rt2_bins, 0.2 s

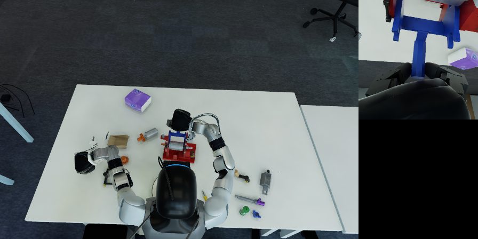R 418 -7 201, 64 3 -77, -8 100 -3, 18, tips -14 72 128, -14 98 125, -50 43 60. L 262 410 66, 31 4 -95, -11 99 1, 15, tips 5 71 122, 8 93 129, 45 40 55. Camera -152 3 1053, 56 -1 -83, 2 -100 3

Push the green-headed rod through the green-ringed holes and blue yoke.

0 131 128 123 128 128 128 255 128 128 128 128 128 128 128 128 128 128 128 128 128 128 128 255 128 128 128 128 128 128 128 128 128
